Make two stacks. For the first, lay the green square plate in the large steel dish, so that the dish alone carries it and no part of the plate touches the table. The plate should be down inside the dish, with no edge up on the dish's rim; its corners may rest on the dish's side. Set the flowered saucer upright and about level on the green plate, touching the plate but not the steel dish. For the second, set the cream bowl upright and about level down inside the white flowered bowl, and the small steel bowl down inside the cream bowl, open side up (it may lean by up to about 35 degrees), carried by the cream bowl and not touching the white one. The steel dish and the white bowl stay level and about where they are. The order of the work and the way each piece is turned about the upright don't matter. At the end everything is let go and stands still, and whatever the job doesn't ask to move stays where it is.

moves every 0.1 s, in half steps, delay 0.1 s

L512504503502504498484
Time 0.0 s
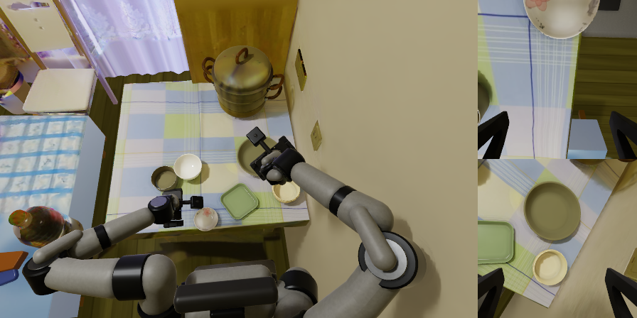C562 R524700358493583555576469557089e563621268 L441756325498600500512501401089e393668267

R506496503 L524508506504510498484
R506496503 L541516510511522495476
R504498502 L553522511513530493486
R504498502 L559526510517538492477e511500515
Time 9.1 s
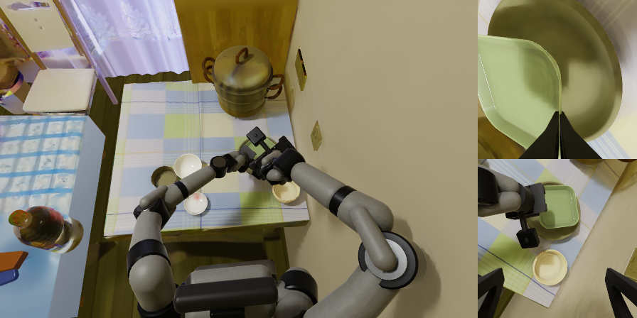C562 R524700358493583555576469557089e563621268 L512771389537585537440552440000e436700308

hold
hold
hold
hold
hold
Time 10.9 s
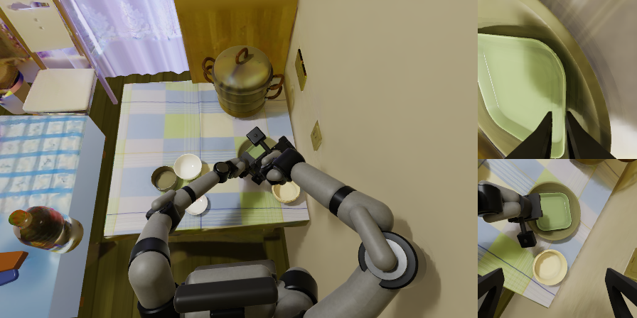C562 R524700358493583555576469557089e563621268 L513785390537585538440553440012e442706308

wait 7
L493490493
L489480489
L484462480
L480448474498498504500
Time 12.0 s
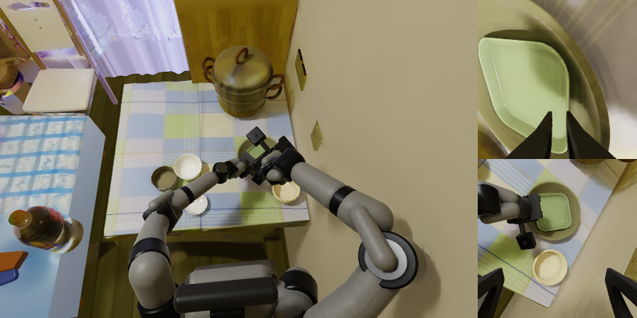C562 R524700358493583555576469557089e563621268 L513782388538584538441554440012e439705308

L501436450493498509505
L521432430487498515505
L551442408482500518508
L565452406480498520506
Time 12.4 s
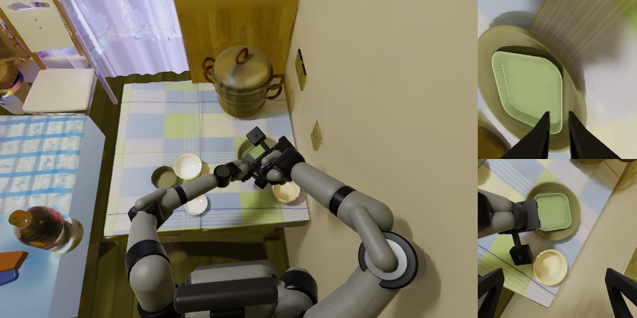C562 R524700358493583555576469557089e563621268 L515770376531589532438545436017e433699307

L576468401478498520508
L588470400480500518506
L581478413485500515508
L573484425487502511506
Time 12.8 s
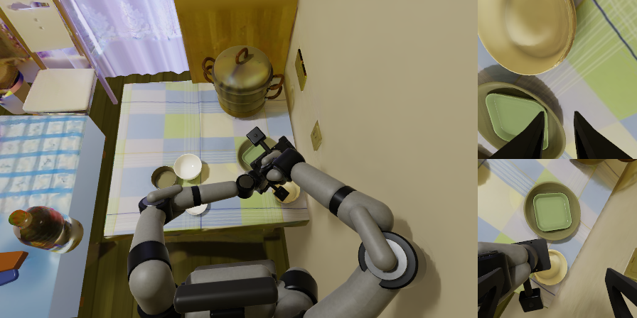C562 R524700358493583555576469557089e563621268 L529765357517597520435526429027e441695310

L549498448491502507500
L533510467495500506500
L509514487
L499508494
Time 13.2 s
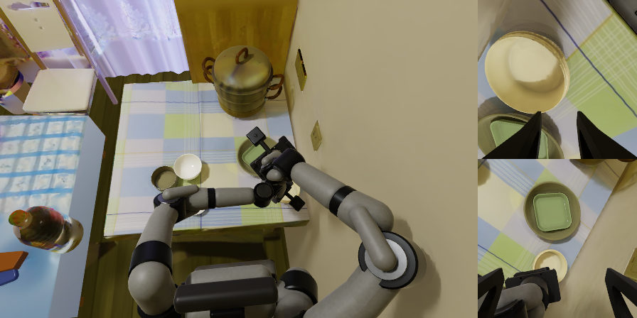C562 R524700358493583555576469557089e563621268 L539764348514598515433520428031e450694312

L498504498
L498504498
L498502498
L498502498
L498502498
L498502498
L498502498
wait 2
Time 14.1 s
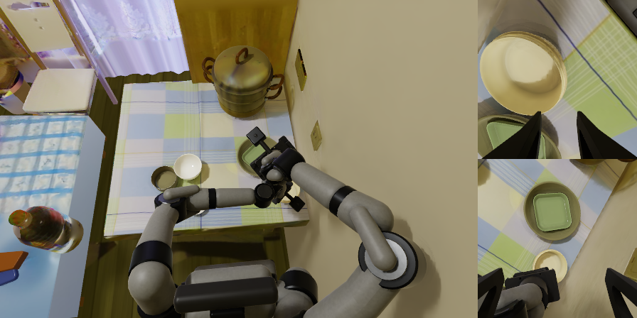C562 R524700358493583555576469557089e563621268 L538764348513598515433519428031e450695312

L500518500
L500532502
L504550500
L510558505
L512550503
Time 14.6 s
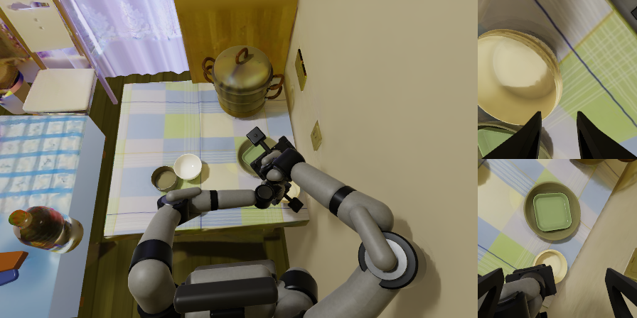C562 R524700358493583555576469557089e563621268 L538772348511598514434517427031e452698311

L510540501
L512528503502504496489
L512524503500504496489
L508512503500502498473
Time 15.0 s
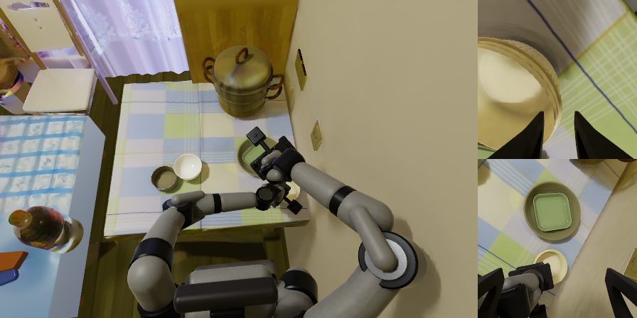C562 R524700358493583555576469557089e563621268 L539780349512598513434518427023e454702310

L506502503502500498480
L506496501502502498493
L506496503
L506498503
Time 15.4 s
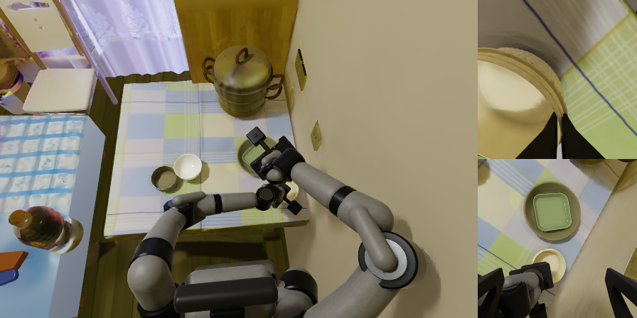C562 R524700358493583555576469557089e563621268 L539781349512599513434517427003e455702310

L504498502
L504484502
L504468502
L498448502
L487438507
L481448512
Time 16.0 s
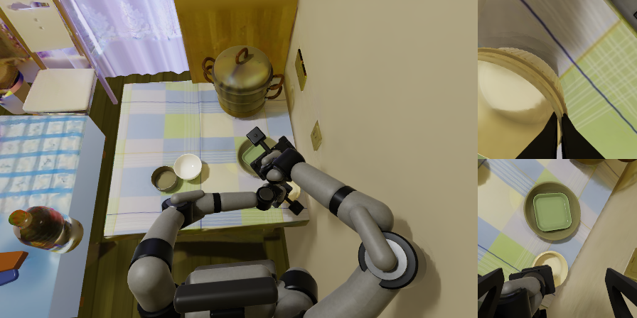C562 R524700358493583555576469557089e563621268 L540775348513598513433518428003e454700311

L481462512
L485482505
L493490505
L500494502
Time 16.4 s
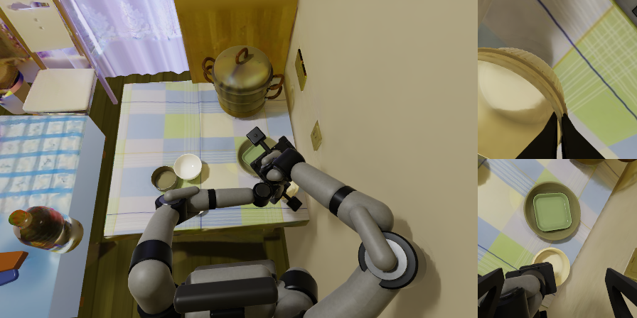C562 R524700358493583555576469557089e563621268 L537769349512598513433518428003e450696312

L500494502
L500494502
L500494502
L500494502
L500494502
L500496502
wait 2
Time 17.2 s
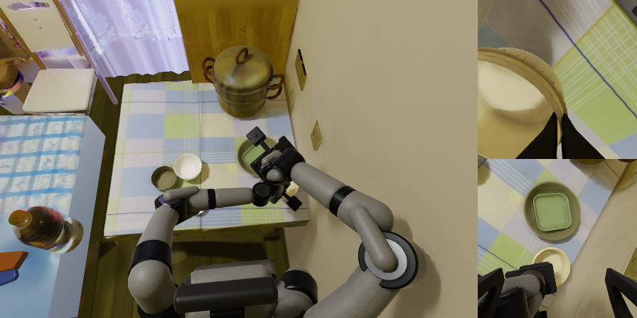C562 R524700358493583555576469557089e563621268 L537769349512598514433518428003e449696312

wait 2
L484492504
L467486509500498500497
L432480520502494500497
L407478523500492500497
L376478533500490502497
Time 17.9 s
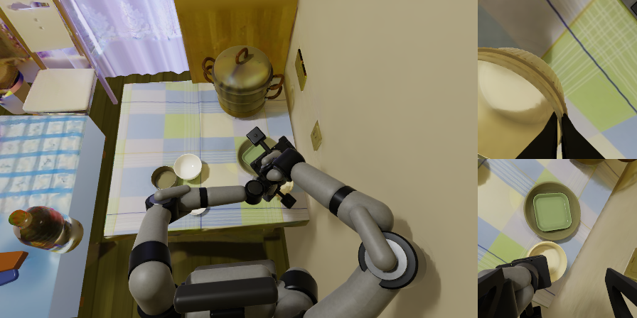C562 R524700358493583555576469557089e563621268 L529765351513598514435519427003e442693311

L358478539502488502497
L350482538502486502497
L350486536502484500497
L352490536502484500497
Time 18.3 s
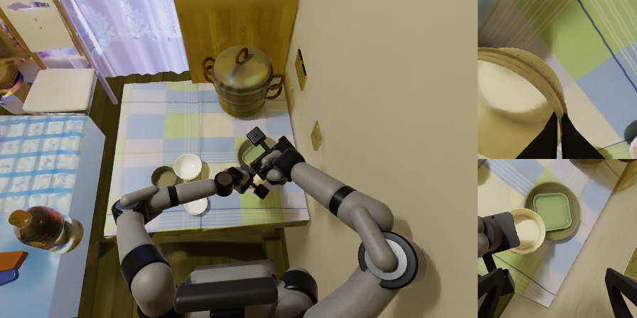C562 R524700358493583555576469557089e563621268 L502760357511598514441518421003e423686304

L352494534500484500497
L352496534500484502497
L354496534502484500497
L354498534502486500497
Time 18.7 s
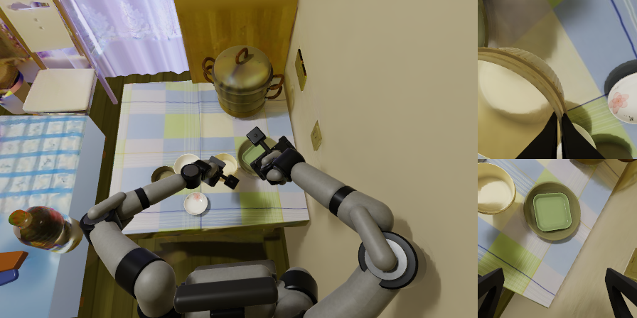C562 R524700358493583555576469557089e563621268 L473758364510598515450518416003e409680295

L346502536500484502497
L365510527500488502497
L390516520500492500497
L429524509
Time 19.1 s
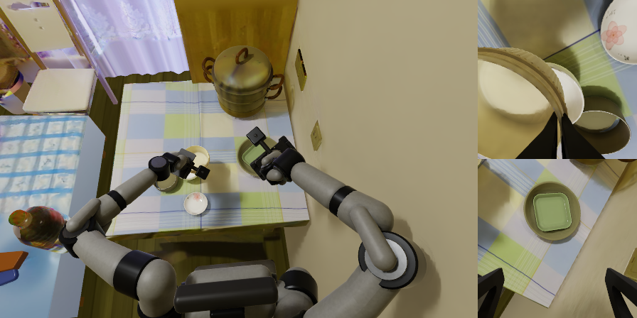C562 R524700358493583555576469557089e563621268 L446757371507598518457519412003e402676287

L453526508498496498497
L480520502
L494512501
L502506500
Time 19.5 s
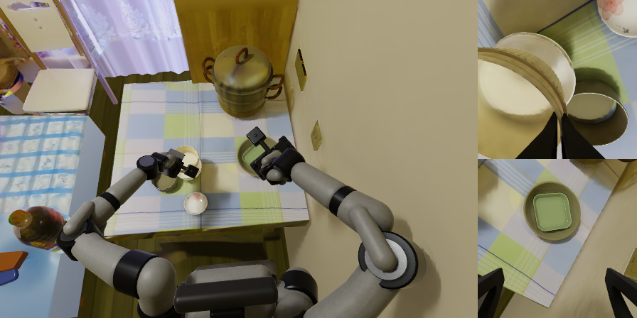C562 R524700358493583555576469557089e563621268 L437760372507598517459518410003e401677286

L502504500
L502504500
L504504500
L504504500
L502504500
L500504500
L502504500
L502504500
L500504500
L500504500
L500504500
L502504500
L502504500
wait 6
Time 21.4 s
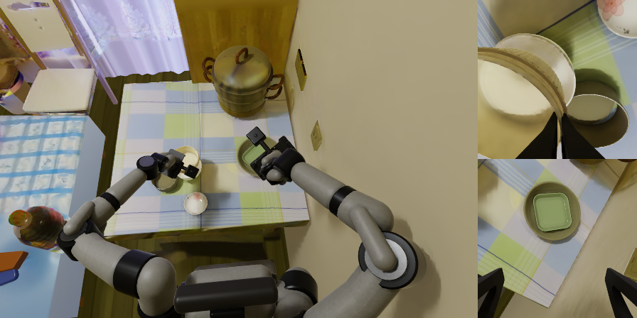C562 R524700358493583555576469557089e563621268 L437760372508598517459518411003e401677286

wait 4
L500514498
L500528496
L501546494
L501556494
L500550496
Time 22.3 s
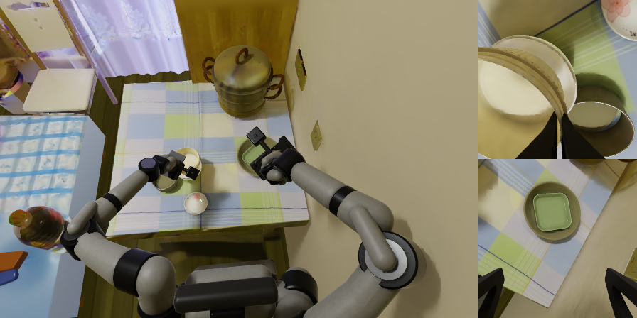C562 R524700358493583555576469557089e563621268 L437765373508598518460520411003e401680287

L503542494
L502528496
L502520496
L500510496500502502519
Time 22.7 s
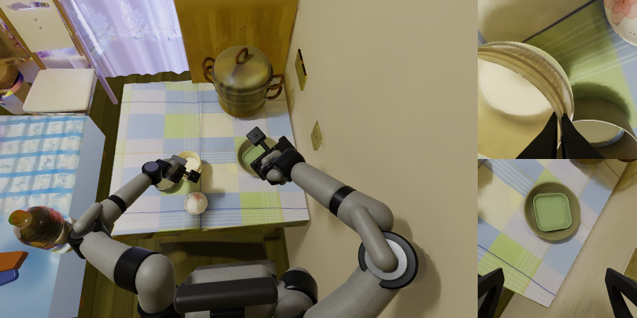C562 R524700358493583555576469557089e563621268 L438772373509598517460519411003e403684288

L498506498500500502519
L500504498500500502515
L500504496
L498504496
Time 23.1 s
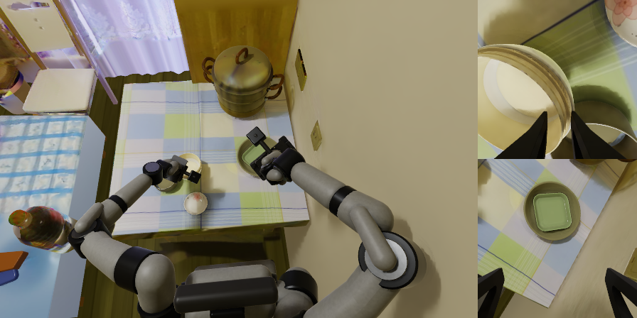C562 R524700358493583555576469557089e563621268 L438773373508598518459520411021e403684288

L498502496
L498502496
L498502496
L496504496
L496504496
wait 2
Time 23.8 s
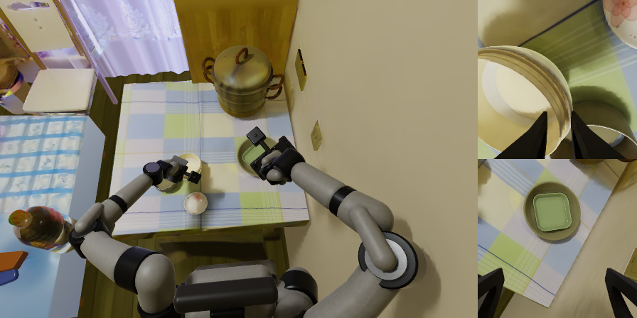C562 R524700358493583555576469557089e563621268 L438773372508598517459519411021e403684288

L496488496
L496474496
L493456491
L485440491
L458438476498496502500
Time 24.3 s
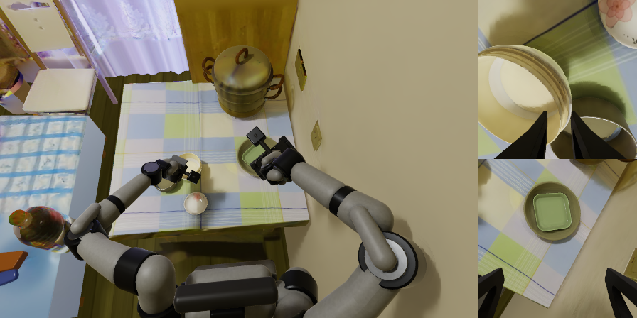C562 R524700358493583555576469557089e563621268 L438768371509598518459520411021e401681286

L435440462498492502500
L406470449496488504506
L397498446496488502506
L412518454496490500506
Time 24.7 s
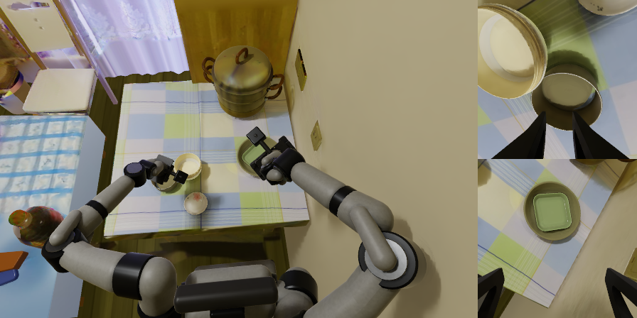C562 R524700358493583555576469557089e563621268 L425759365506598518464519409024e397672278

L428528459496492500500
L456532474498494500505
L475530484
L489518491
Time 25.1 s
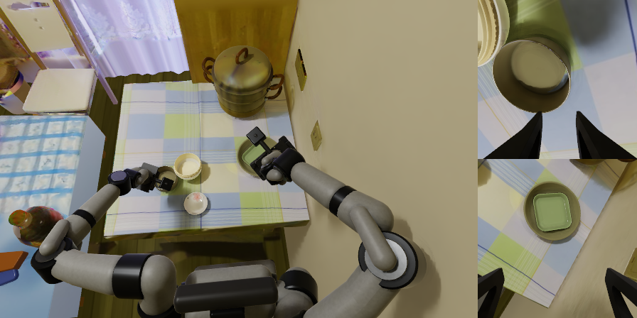C562 R524700358493583555576469557089e563621268 L413763359505598518468518407030e394670273

L494508495
hold
hold
hold
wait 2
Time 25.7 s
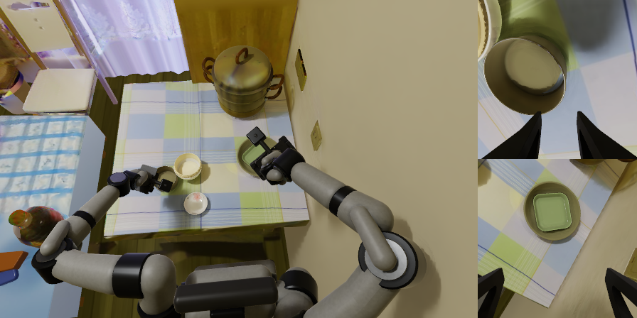C562 R524700358493583555576469557089e563621268 L412765358505598517469518407031e394671273

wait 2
L500516498
L500530498
L504550498
L508560501
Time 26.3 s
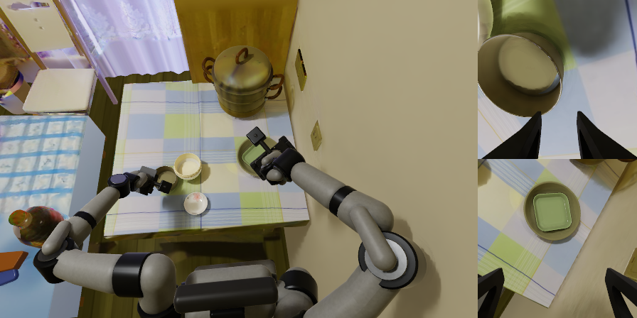C562 R524700358493583555576469557089e563621268 L411769358505598517469518407031e394673273

L510554503
L508544505
L507528509500500498489
L507520509500500498489
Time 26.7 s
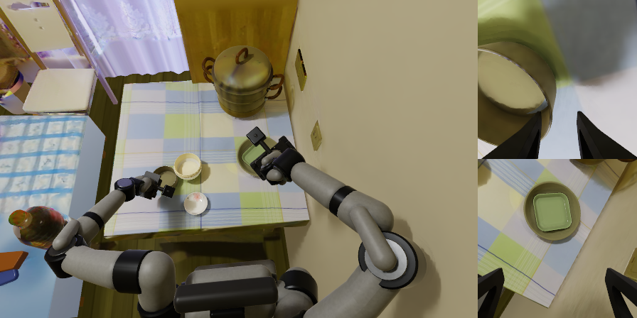C562 R524700358493583555576469557089e563621268 L411779358505599516469517407029e395679276

L507510507500500500473
L506504505500500500480
L504500504500500500493
hold
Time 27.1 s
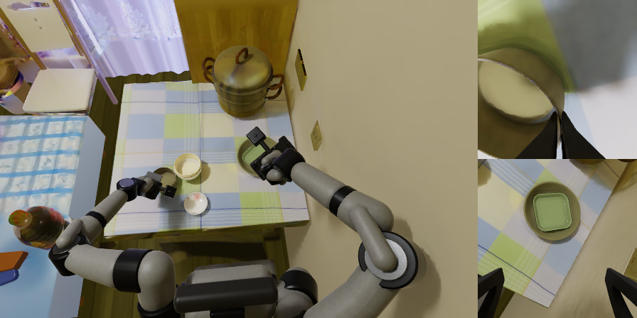C562 R524700358493583555576469557089e563621268 L412781358506599516468517407003e396681278

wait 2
L496494500
L490488497
L492476497
L492468497
L500450502
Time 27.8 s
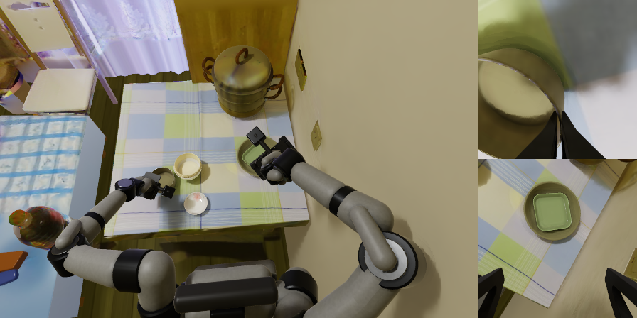C562 R524700358493583555576469557089e563621268 L410780358505599516469517406003e395680277

L504440502
L500446502
L496460500
L498480496
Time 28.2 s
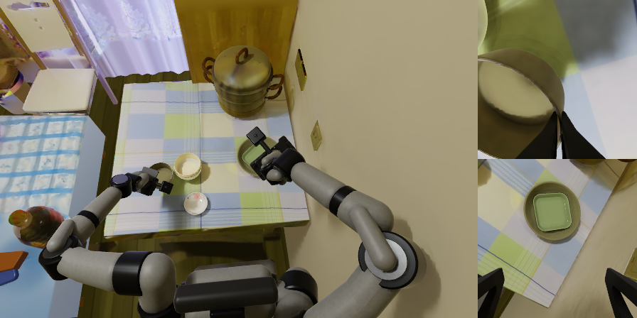C562 R524700358493583555576469557089e563621268 L411771359505598517469518407003e395675275

L502490496
L504496496
L502496496
L502494496
L502494496
L502494498
L502494498
L502494498
L502494498
L502496498
L502496498
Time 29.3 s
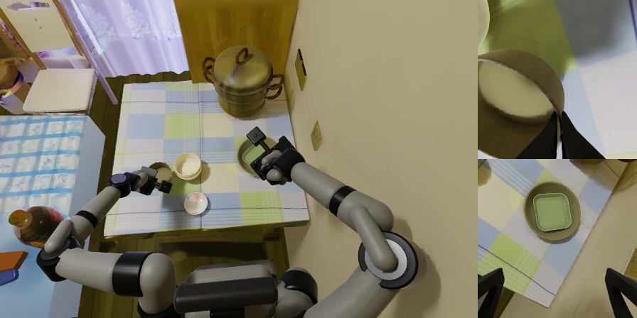C562 R524700358493583555576469557089e563621268 L410769359505598516469517407003e394674274

hold
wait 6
L500486500
L500470500
L507444509502504500497
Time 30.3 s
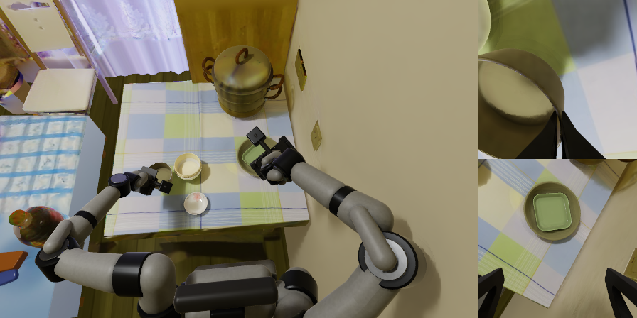C562 R524700358493583555576469557089e563621268 L411768358506599516468517407003e394672274

L513428513
L544422528502508500497
L568424543502508500497
L593450559502510498497
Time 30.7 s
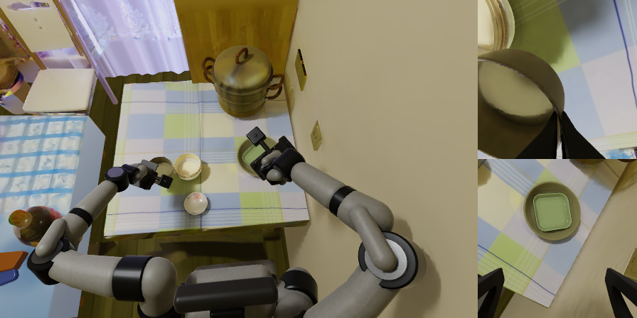C562 R524700358493583555576469557089e563621268 L415755360505599515466515407003e395667273

L610474565504512498497
L596512551502510500497
L566532540
L530538523
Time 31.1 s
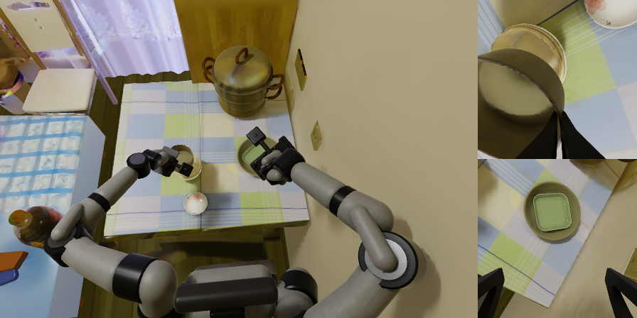C562 R524700358493583555576469557089e563621268 L435751371507598516459518411003e399670282

L511540509498500500497
L502524504
L500512504
L502504504
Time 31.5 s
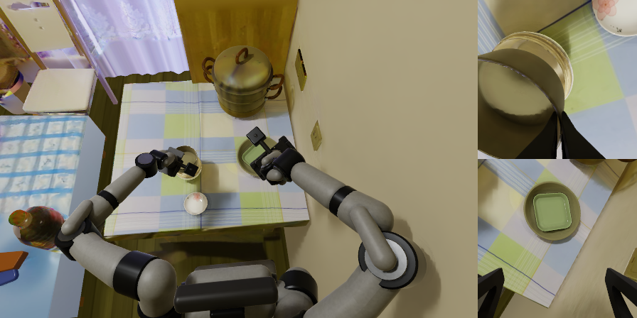C562 R524700358493583555576469557089e563621268 L437756372507599514459516410003e401674286

L502504504
L502504504
L501502506
L501502506
L502500504
L500502504
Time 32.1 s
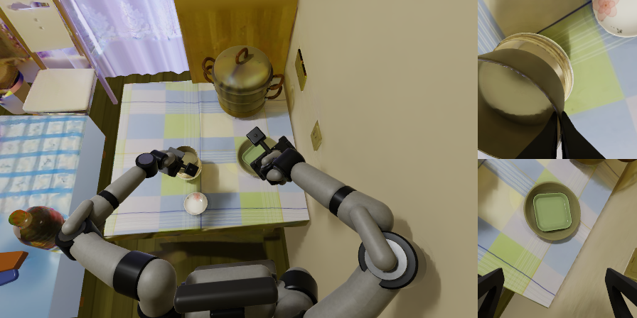C562 R524700358493583555576469557089e563621268 L437757372507599515459516410003e401674286

L500502504
L500502504
L500500504
L500500504
L500500504
L500500504
L500500504
L500500504
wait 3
L502514500
L502528496
L503548494
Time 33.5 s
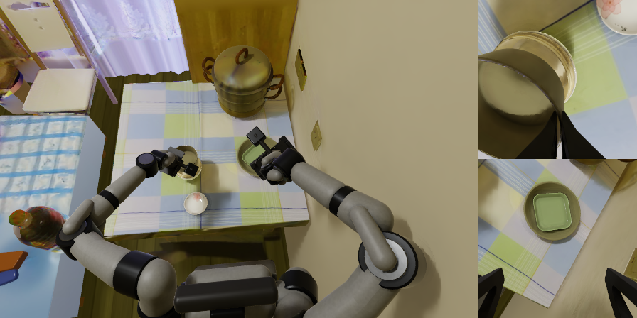C562 R524700358493583555576469557089e563621268 L437758373507599516459517410003e401675286

L501558494
L501554494
L505546492
L504528496
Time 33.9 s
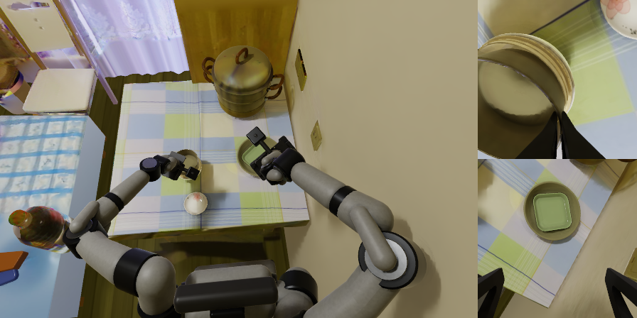C562 R524700358493583555576469557089e563621268 L437767373507598516460517410003e402680288

L504518496
L502510496500502500519
L502506496500502500519
L500504496498500500515
